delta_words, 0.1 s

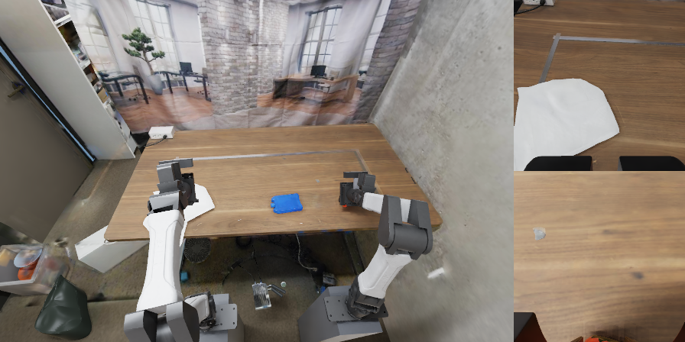R 394 839 553, -3 71 70, 100 2 2, 37. L -244 618 426, -11 66 75, 99 1 14, 0. Camera 861, -1 75 66, 100 2 0

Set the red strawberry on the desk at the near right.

R right 1 up 1 away 4 tipaway 2 ccw 1 close 37 L right 0
